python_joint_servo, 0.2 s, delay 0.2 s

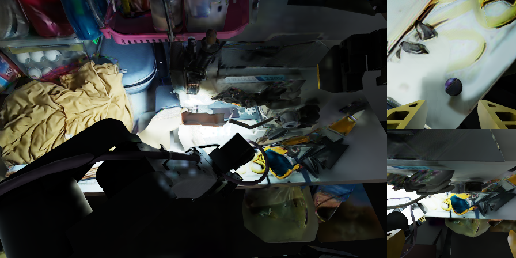R joints -12 76 99 -84 -6 -12, 272 -269 400, 48 1 -88, 3 -100 0, 94. L joints -56 118 58 -5 -2 -5, 248 -115 41, 29 -33 -90, -76 -65 0, 44. Camera 57 2 639, 49 -6 -87, -7 -100 3
right.servo_j([-0.215, 1.330, 1.723, -1.473, -0.107, -0.209])
right.gripper.move(0.094)
left.servo_j([-0.970, 2.064, 1.020, -0.082, -0.038, -0.093])
left.gripper.move(0.044)

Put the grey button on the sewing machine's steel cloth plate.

left.servo_j([-0.970, 2.118, 1.045, -0.059, -0.034, -0.093])
left.gripper.move(0.045)
